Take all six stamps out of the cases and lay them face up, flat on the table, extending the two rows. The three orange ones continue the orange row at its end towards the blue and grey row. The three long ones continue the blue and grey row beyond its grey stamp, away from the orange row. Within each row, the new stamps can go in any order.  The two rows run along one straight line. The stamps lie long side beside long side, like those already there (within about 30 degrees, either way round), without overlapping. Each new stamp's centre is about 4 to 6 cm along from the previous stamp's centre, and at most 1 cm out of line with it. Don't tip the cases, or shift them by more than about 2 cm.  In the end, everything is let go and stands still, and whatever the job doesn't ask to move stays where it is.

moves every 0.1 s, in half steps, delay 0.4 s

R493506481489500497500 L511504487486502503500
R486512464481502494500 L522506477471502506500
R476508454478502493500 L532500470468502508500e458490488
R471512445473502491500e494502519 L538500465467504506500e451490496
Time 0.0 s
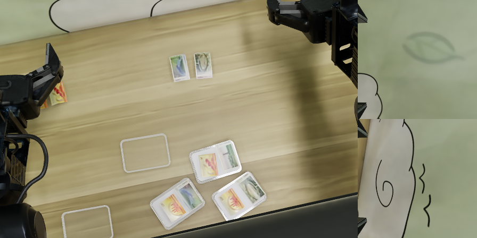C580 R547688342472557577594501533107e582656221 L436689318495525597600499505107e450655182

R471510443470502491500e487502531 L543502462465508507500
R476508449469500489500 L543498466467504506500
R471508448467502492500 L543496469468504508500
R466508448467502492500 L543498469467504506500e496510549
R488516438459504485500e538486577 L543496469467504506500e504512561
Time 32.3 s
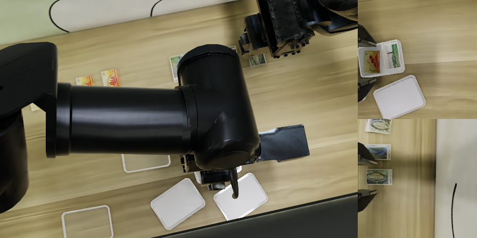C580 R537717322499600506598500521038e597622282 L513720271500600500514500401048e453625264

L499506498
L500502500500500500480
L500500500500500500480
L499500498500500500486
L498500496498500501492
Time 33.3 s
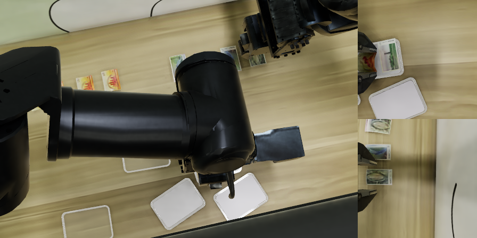C580 R537717322499600506598500521038e597622282 L513724271500600500514500401030e453625264

L495486516
hold
hold
hold
L486498516
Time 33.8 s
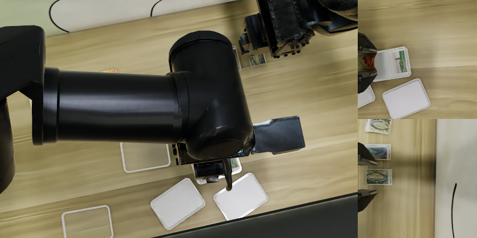C580 R537717322499600506598500521038e597622282 L511715273500600499514499401029e450620267

L475500533
L461498552503498501500
L457498556
L453500561503496501500
L454500560501494502500
R514498488 L452500559
R527496475 L454498560503496501500
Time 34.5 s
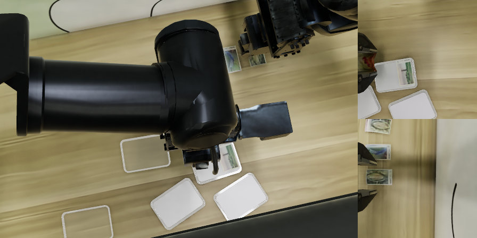C580 R537717322499600506598500521038e597622282 L506715280501600499514499401029e447617269

R536498457 L452498559
R535498446497498499500 L453498558501496502500
R526500437 L453502558e487498497
R516500435497496499500 L454506560503496501500e487506496
R501502432496494500500 L461518547
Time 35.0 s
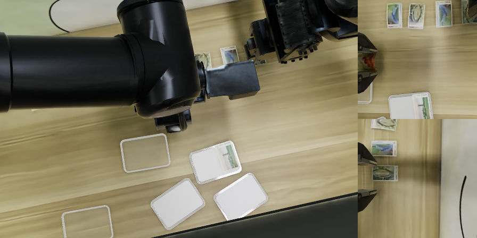C580 R540717319499600507598500521038e601622280 L495715294501600499517499402029e442610271

R490504433497494499500 L463526546
R479506434497494499500 L468530534
R472506433495496498500 L478532523
R466508439495496498500e489530483 L489532510
R458508441496494500500e483532484 L493530504e510532488
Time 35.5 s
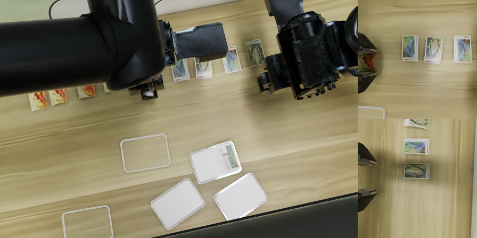C580 R543716304499600505597500524038e610622274 L485718308501600500520500402029e440609270

R453508443496494502500 L500518500498498501520e505528488
R450506447496496502500 L502510495497496499520
R455508451 L502480499500498500513
R461508459498496501500 L500458500
R469506466 L501452506
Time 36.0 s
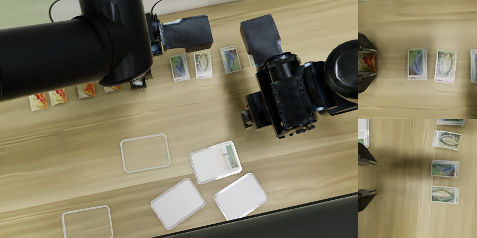C580 R536717290500600502596499527038e609627271 L481725313500600500519500402032e442613269

R481504481 L501472506
R485504483 L502478504e487500497
R483504484 L500476500e487500496
R482504482497498499500 L504478498
R485502485 L502482499
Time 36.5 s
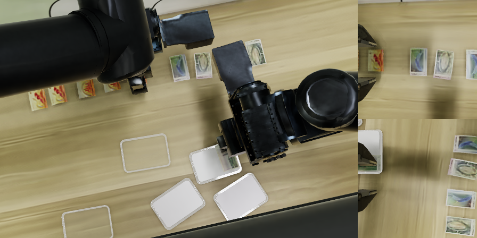C580 R526718281500600501596500529038e604632269 L481719312500600500521500402048e439611269

R487502489 L499482503
R489504488 L499482503
R489504488e491496509 L499482503
R489504488e490494512 L501482502
R491500496 L501490502
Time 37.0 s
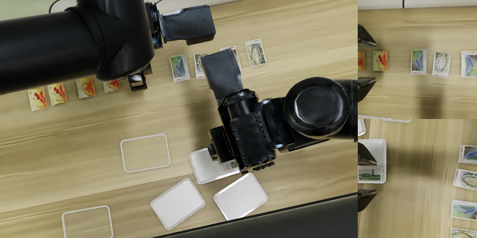C580 R523719278500600500596500529038e601634269 L481714312500600500521500402048e437610269

R495500498 L501496502e495508496
Le495508496
L500500496
hold
hold
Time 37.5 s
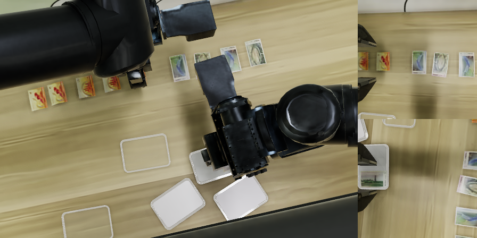C580 R521719276500600500596500529038e599634271 L481711312500600500521500402048e436608270

hold
hold
R504512498
R508524498
R509524495
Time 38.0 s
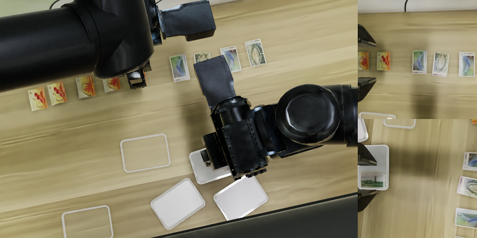C580 R521719276500600500595500530038e599634271 L481711312500600500521500402048e435609269

R504520495
R501514497
R502510499
R501504497500498500486
R501500497500498500486
R504500498500498500490
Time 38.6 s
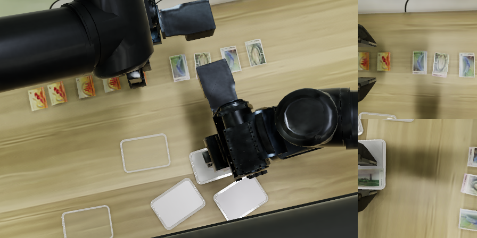C580 R522724276500600500596500529038e599635270 L481711312500600500521500402048e435609269

R504502500499500498495
R504492500501500497495
R504482500
R507460510500500500506e517476516
R512440523e524466521
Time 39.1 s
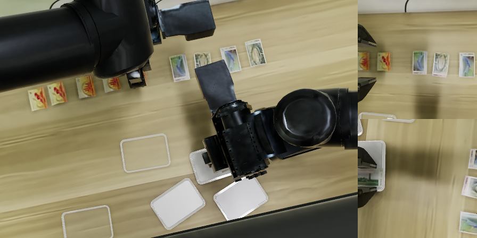C580 R521724275499600500595501530029e599634270 L481711312500600500521500402048e435609269

R510460524
R502486512
hold
hold
R515498515
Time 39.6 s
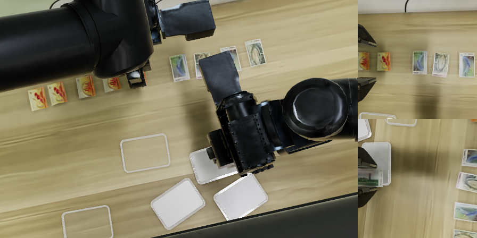C580 R523716277501600499595500530029e601631272 L481711312500600500521500402048e435609269

R529498530
R541500549503504501500
R545500556503504501500
R546500559504506500500
R545498560504506500500
R542498559504506500500
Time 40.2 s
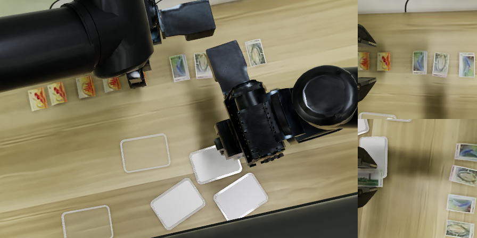C580 R526715281500600499595500531029e603628273 L481711312500600500521500402048e435609269

R541498562504506500500
R539498563504506500500
R538498566506506499500
R532498567506506499500
R530498568504506500500
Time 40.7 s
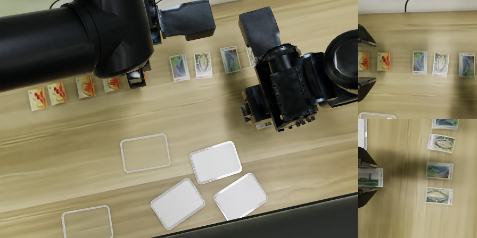C580 R537715294499600502596501527029e609623274 L481711312500600500521500402048e435609269

R527500569504504500500
R522502569504504500500
R513512565
R509520561
R505526545e467516510
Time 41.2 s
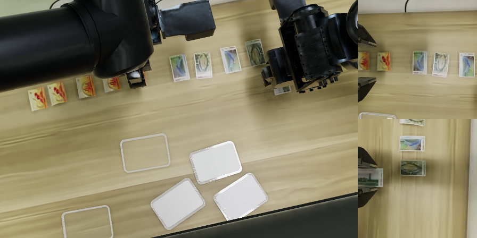C580 R545716310499600505597500522029e609619277 L481711312500600500521500402048e435609269

R503530532e470518507
R498530514
R499526507
R500518500500500500514
R501510497500500500510
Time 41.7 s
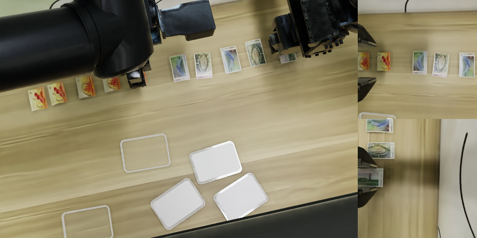C580 R549719323499600507598499522029e603620281 L481711312500600500521500402048e435609269

R501476497500500500505
R502444499
R501428506
R502426508
R500456504
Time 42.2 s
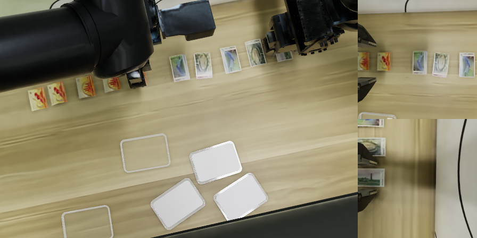C580 R548724325499600507598500521038e600621281 L481711312500600500521500402048e435609269

R500486504
R502498499
R503500501
hold
hold
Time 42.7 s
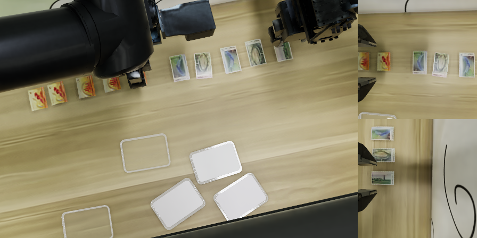C580 R548710326498600507598500521038e606617281 L481711312500600500521500402048e435609269

hold
hold
hold
hold
hold
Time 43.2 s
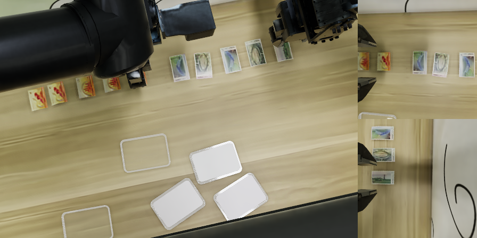C580 R549710326499600507598500521038e606617281 L481711312500600500521500402048e435609269

hold
hold
hold
hold
hold
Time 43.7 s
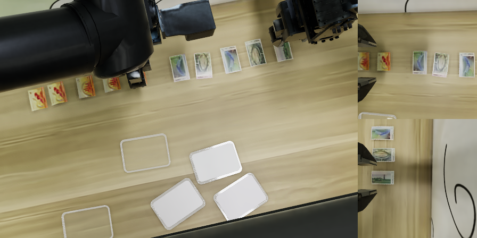C580 R549710326498600507598500521038e606617281 L481711312500600500521500402048e435609269

hold
hold
hold
hold
hold
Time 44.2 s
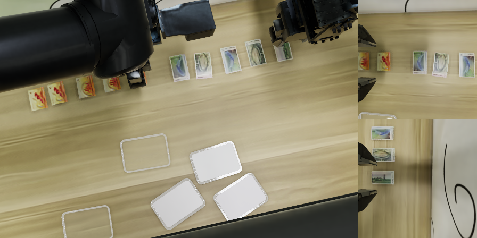C580 R549710326498600507598500521038e606617281 L481711312500600500521500402048e435609269

done
